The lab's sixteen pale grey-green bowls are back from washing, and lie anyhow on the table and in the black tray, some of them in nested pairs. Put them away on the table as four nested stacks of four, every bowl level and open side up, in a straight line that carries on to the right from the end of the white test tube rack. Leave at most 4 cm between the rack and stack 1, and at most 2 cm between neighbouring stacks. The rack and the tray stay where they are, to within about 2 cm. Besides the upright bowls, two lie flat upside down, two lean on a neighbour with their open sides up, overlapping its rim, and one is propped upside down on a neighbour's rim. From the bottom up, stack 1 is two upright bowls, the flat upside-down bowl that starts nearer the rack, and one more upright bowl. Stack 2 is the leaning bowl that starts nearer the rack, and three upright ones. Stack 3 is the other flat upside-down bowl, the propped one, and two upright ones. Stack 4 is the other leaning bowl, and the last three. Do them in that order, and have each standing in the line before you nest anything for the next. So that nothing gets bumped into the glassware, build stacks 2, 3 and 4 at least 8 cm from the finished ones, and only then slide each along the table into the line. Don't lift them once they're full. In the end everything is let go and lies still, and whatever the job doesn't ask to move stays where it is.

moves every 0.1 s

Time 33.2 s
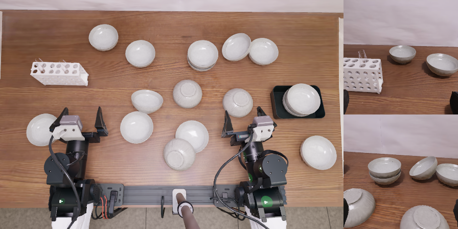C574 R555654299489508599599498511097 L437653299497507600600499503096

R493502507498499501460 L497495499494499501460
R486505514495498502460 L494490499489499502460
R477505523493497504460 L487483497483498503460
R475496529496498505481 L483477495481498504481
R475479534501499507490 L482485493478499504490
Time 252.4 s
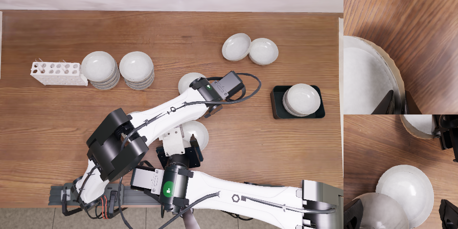C574 R511663278515568572593466513071 L531681316509591541556530422011

R500500500500500500500
R498500499
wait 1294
R506502504500503500500
R510504507500505500500
R511505507500505500500
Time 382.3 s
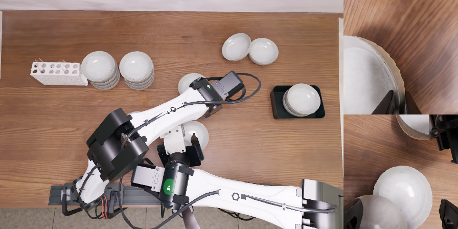C574 R512663279516568571593466511071 L531681316509591541556530422011

R512506505500505500500
R510506503500504501500
R510505503500504501500
R510504503500505502500
R509503503501505503500
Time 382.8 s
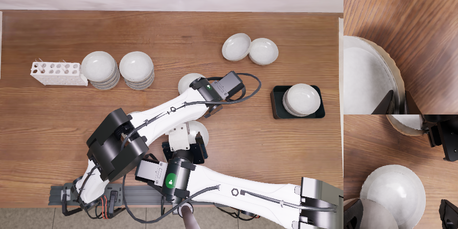C574 R516665280521568570593464507071 L531681316509591541556530422011

R509504502501505503500
R508503502501504503500
R505502501501503503500
R503500501501502503500
R501500501501502503500
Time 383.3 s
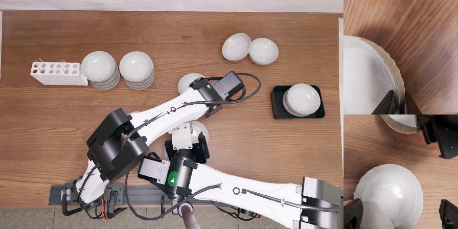C574 R518666281523568570593464505071 L531681316509591541556530422011

hold
hold
hold
hold
hold
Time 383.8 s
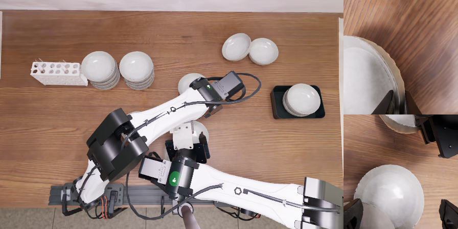C574 R518666281522568570594466503071 L531681316509591541556530422011

hold
hold
L499504500
L499507501
L499510501
L498512501
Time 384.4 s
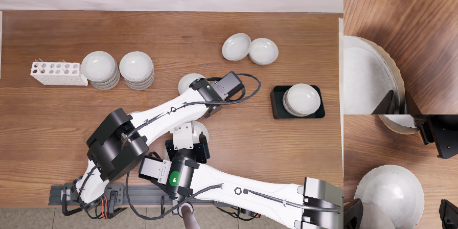C574 R518666281522568570594467503071 L531681316509591541556530422011

L499513500
L499514500
L500512500
L500511500
L500509500
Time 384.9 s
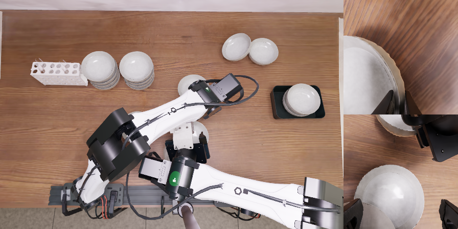C574 R518666281522568570594467503071 L531683316510590542556530423011

L500509500
L500509499
L499509499
L499508499
L499507499
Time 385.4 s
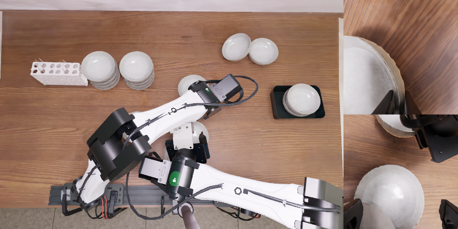C574 R518666281522568570594467503071 L531684316510590542556530423011

L499505499
L500502500
hold
hold
hold
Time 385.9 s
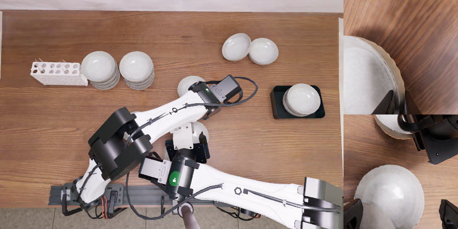C574 R518666281522568570594467503071 L531686316509591541555530422011

L501499500500500500528
L501499500500500500528
L500499500500500500522
hold
hold
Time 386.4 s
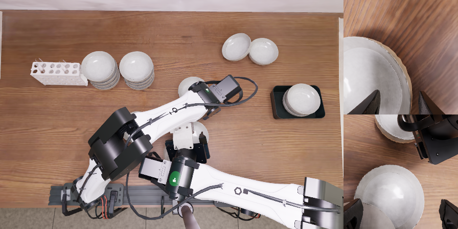C574 R518666281522568570594467503071 L531686316509591541555530422037

hold
L500490496
L499480492
L496467489499498497500
L493455486497496494500
L487446488495492489500
L481443491493490485500
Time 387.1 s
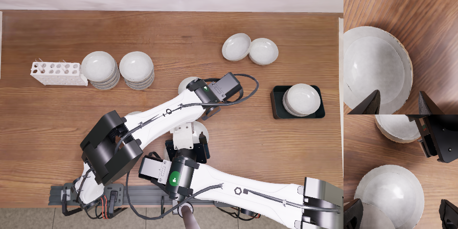C574 R518666281522568570594467503071 L529677313511592539558526423037

L472450495491488484500
L462461498490487484500
L456474497488487485500
L457481495487488485500
R499491497495503500500 L461482496487489484500
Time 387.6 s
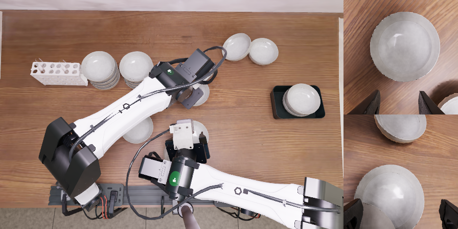C574 R518666281523568570594466503071 L514664316522592533574506433037

R497482494491506501500 L462481496488489483500
R490473487485509503500 L462481496488490482500
R486472479480512504500 L462482496488490482500
R485485468476514503500 L463483497488490482500
R485498461474515501500 L464485496488491482500
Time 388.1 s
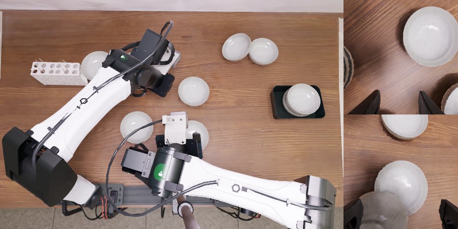C574 R511655278524579557596472497071 L497659321534590527584484447037

R486515458473516500500 L465486495488491482500
R485524457473516501500 L465485494488492482500
R486532461474516503500 L466484494489492481500
R487535465474516505500 L466484494490493481500
R489525473480512504500 L480487490492497486500
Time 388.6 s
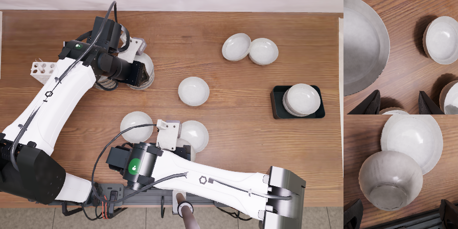C574 R506663268531590531595471489071 L481656325545586523586464464037

R490525479482512505500 L484486489493498486500
R493526484484511504500 L487486489493498487500
R495528486484511504500 L486485491494498487500
R496523488487508503500 L488486494496498490500
R494514489490505503500 L493485494497499490500
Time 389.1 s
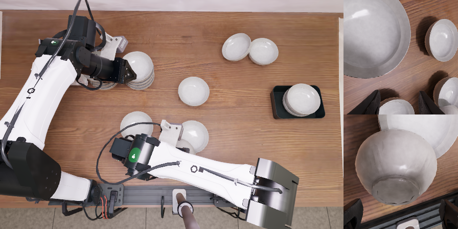C574 R505671264530594513594472482071 L472654325553582521584452474037

R494507490493503502500 L496485495497500491500
R496505491495502501500 L495486495497499491500
R497505492495502500500 L494488496497499492500
R497505492495502500500 L496491495497499492500
R498504494496502500500 L497491496497500493500
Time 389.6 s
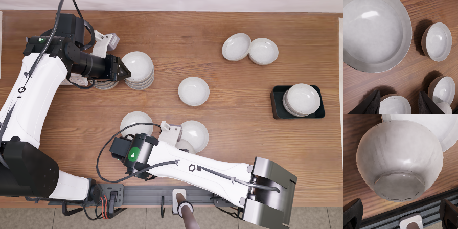C574 R504673262529595508594473482071 L468651325557579521582447478037

R498501496 L497491497497500493500
R499499498 L497492497497500493500
L499493495497500494500
L502494494498501495500
L504494495498501495500
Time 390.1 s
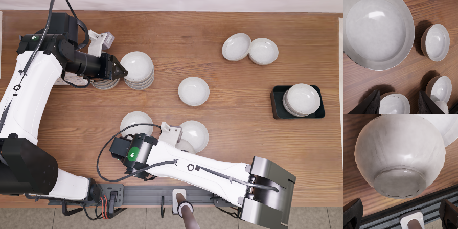C574 R504673261529596506594473481071 L466650325559578520581444481037

L504494496499501495500
L504494496499501496500
L504494496499501496500
L503495497499501497500
L502496498
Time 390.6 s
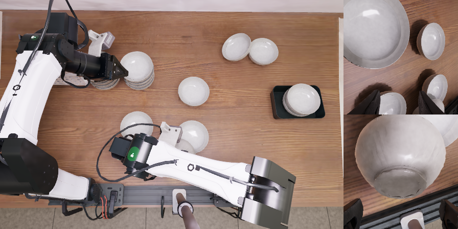C574 R504673262529596506594473481071 L466649325561577519579442481037

L501498498
hold
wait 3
R502506501502499500500
R504510501503498501500
R505513501503498501500
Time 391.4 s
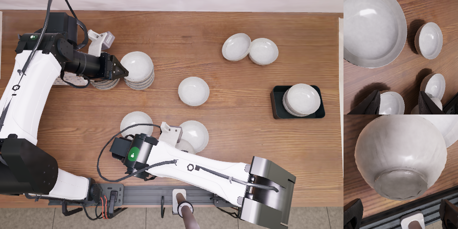C574 R504674262529596506594473481071 L467649324562576519578441480037

R505513502503498502500
R501510503504498503500
R500509504504498504500
R500507504504498504500
R501507503503498503500
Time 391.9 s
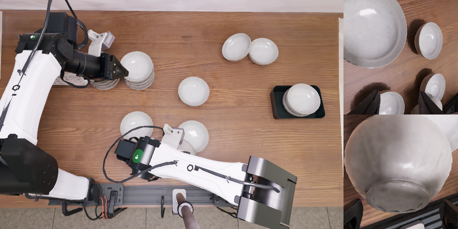C574 R506679262529595507594473481071 L467649324562576519578441480037

R501507503503498503500
R501506503503498503500
R501503503502498502500
R500501503502498502500
R500500503502498502500
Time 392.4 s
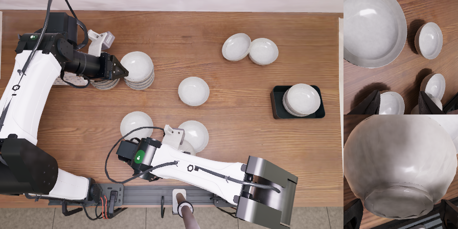C574 R506680262528596508594474481071 L467649324562576519578441480037

R500500502502498502500
R500500502502498502500
R500500502
hold
hold
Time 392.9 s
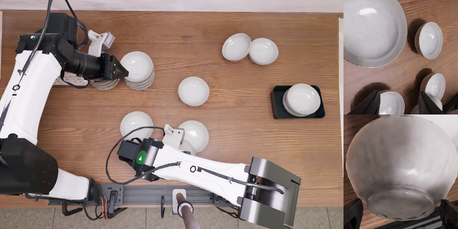C574 R506680262527596510595476481071 L467649324562576518578441481037

hold
hold
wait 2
R501499500500500500491
R501499500500500500491
R501500500500500500495
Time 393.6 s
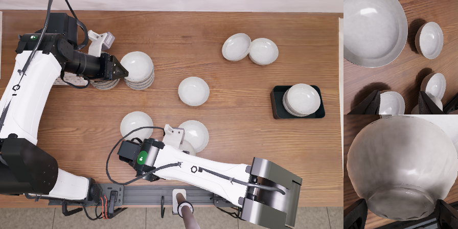C574 R506680263526596511595476482063 L467649324562576518578441481037

R501501499
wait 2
R500501500500500499491
R500501500500500499491
R500501500500500499494
hold
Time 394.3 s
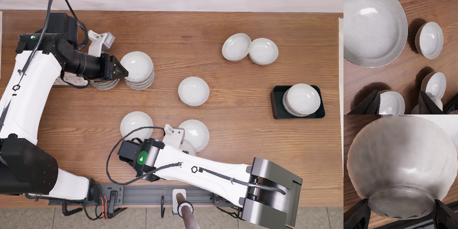C574 R506680263526596511595476482057 L467649324562576518578441481037

hold
hold
R500501500500500500460
hold
hold
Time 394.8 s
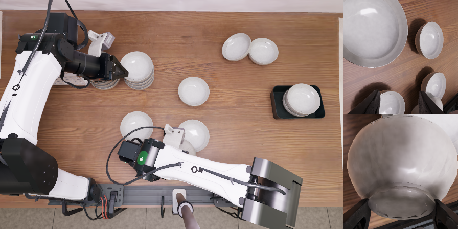C574 R506680263526596511595476482057 L467649324562576519578441481037

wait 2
R500493500
R500484499
R500471500
R500458500500499502490
R500450500503494509490
R503447500505490515490
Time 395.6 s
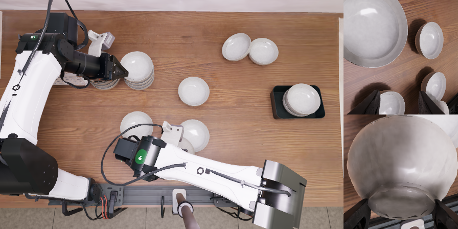C574 R504671263522597512597480484057 L467649324562576519578441481037

R504444501507486519490
R502446503508484520490
R501451505508484519490
R500455507508483519490
R498454510508483521490
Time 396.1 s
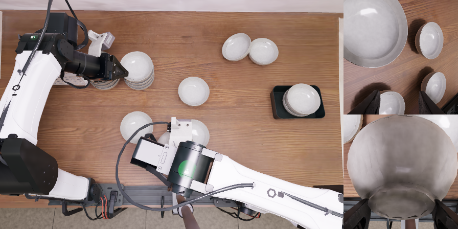C574 R506653264495597523600505501057 L467649324562576519578441481037

R495453513508483523490
R492453515508482524490
R488453516508481525490
R484453521509480527490
R482452524510478529490
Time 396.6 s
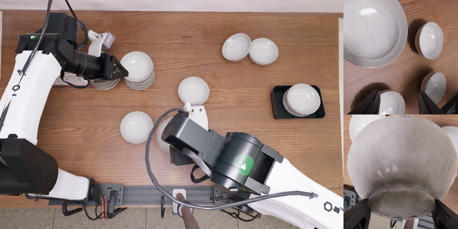C574 R509641272470592527595526516057 L467649324562576519578441480037

R479456530511477530490
R477460533512476531490
R476473534514474531490
R476483533515473532490
R475491530516472532490 L504492496498500495500
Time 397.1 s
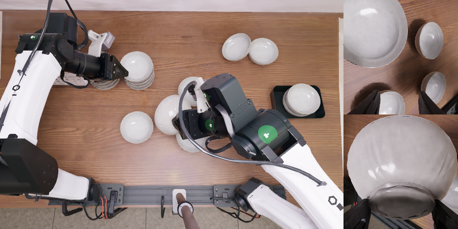C574 R509640286444580524582548531057 L467649324562576519578441480037

R474491529518473534490 L507484492495501489500
R473494527520473535490 L513476483492501482500
R475496525521473535490 L518469476490501477500
R476497522522474535490 L524468470489502475500
R478494520524475535490 L527470466488502473500
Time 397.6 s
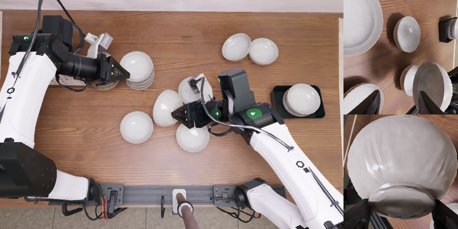C574 R506654295420559515558567547057 L471642318575564513566426485037

R481483514523479529490 L521480472489501479500
R484480511523481528490 L521487474489501480500
R486478510522482527490 L521489478490501481500
R489485508520483525490 L521490478490501481500
R491484505517486520490 L517489486493500485500
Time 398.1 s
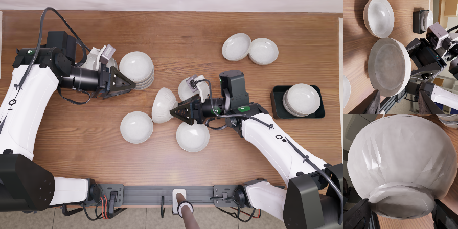C574 R504661299409540509538572558057 L476639309586550507551414494037

R492476501516488516490 L517491491495501486500
R493470500515490514490 L517492494496501487500
R495471499513492512490 L516495494496501488500
R496475499511493510490 L515495495496501489500
R497478498509494509490 L514494496496501490500
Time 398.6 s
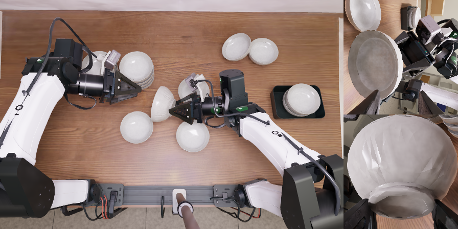C574 R502660301406533507529570565057 L480639306592540504540408498037

R497479497508494508490 L514493496496501490500
R498481497507494507490 L513494495496501490500
R498484497506495506490 L511494496497501492500
R498487498504497504490 L508494498498501493500
R499491499503498502490 L506494499498501495500
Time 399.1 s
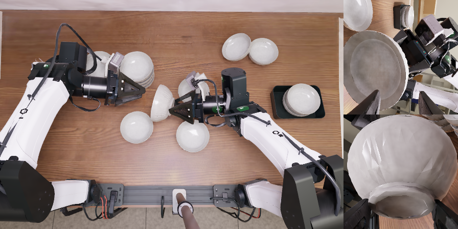C574 R502656300404526504522568570057 L483639305594535504535406500037

R499494499 L505494499498501495500
R499497500 L505495498498501496500
L505495498498501496500
L504497498499501497500
L502498498
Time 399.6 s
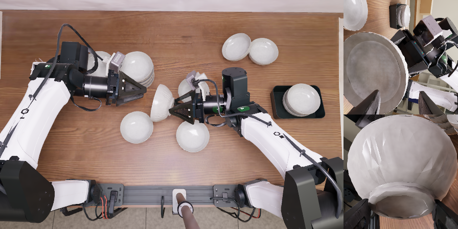C574 R502655300403525504520567572057 L484638305595532503532405501037

hold
hold
hold
hold
hold
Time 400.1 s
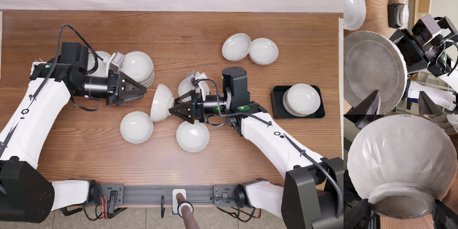C574 R502655300403526504521567571057 L484637305595531503531405501037

hold
hold
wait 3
L508502499499499500500
L515504498499499499500
L518504499
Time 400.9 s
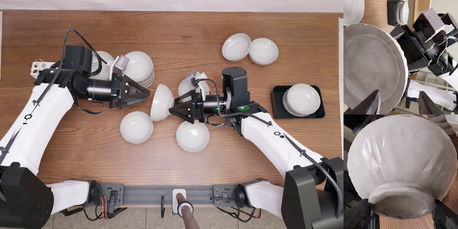C574 R502655300404526504521567571057 L486638303595531502531405502037

L516502504
L512502509501497499500
L510502509501496499500
L509502509501496500500
L507501509502497501500
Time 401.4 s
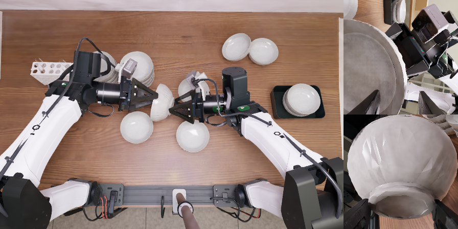C574 R502655300404526504521567571057 L492640302596528501528404504037

L507500509502497501500
L506502509502497501500
L507504508502497502500
L504503508502497502500
L502501508503497502500
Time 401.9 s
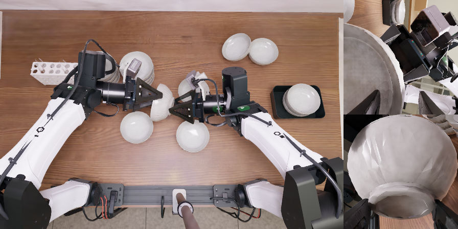C574 R502655300404526504521567571057 L495640302596527502527404504037

L500501508503497502500
L500501507502497502500
L500502507502498502500
L499502506502498502500
L499501505
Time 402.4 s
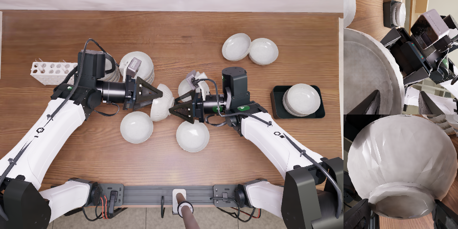C574 R502655300404526504521567571057 L495640303596528503528404504037

L500501504
L500500503
L500500502
hold
hold
hold
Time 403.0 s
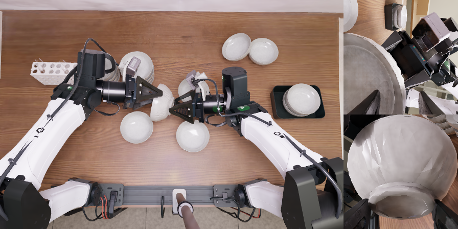C574 R502655300404526504521567571057 L495640304596529505529404503037

L500499501500500499462
L500499501500500499462
L500499500500500499484
L500499500500500499491
L500500500500500500491
L500500500500500500491
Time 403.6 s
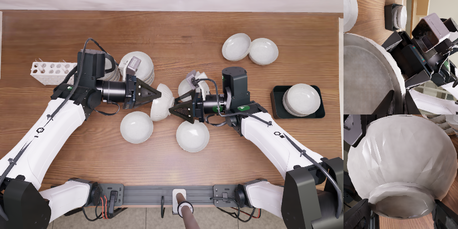C574 R502655300404526504521567571057 L495640304596529505529404503010

R501500500500500501515
R501500500500500501515
R500500500500500500514
R500501498
R500502498
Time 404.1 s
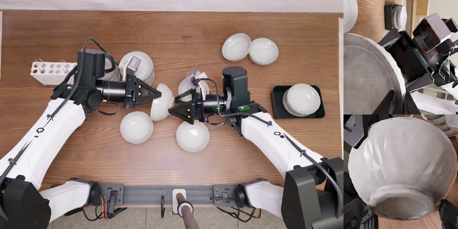C574 R502654301403526505521566572070 L495640304596529505529404502010

R501502498
R510499498 L490500502
R520497497 L480500505
R532496499499504495500 L480487505503503506491
R538496498500507491500 L486471504508506512491
R541501495500509486500 L497460499511509517491
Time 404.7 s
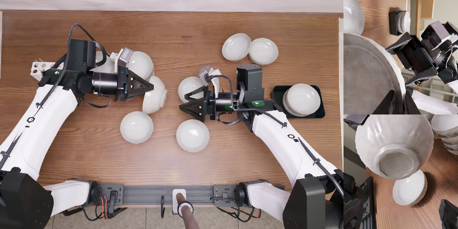C574 R510652302405528510527565571070 L490637308594534507534406499010

R543508495498511482500 L502462495511509521491
R544516496496513479500 L514479494507509523491
R545520497495513478500 L522493497505508525491
R545520498495513477468 L528508501505507526491
R546519499495513476468 L530516505507505526491
